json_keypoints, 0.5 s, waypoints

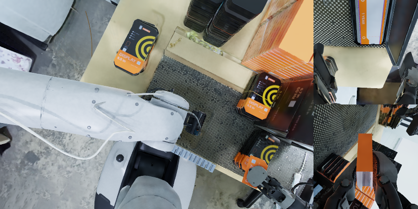R 216 -238 166, 36 80 -48, 0 52 85, 14. L 301 83 119, 0 -1 -100, -100 7 0, 100. Camera 337 107 708, -2 -1 -100, 30 -95 0
{"right": {"points": [173.0, -333.6, 223.6, 216.0, -246.6, 150.9, 215.9, -228.9, 180.2]}, "left": {"points": [301.2, 83.7, 238.6, 241.1, 86.9, 118.8, 360.4, 79.0, 118.4]}}

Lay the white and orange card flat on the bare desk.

{"right": {"points": [173.2, -333.7, 223.7, 216.2, -245.6, 152.8, 216.1, -230.0, 178.5]}, "left": {"points": [286.3, 86.3, 159.1, 248.4, 88.8, 39.1, 324.6, 83.6, 39.2]}}
